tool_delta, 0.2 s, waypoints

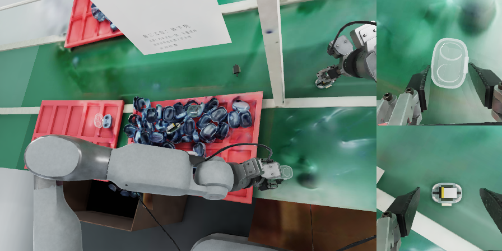R 160 766 379, -18 89 42, 92 0 39, 70. L -18 845 86, 46 88 11, 22 1 -98, 43. Camera 861, -35 89 29, 93 36 0

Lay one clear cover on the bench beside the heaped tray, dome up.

R500500500500500500500 L499500505500501499487
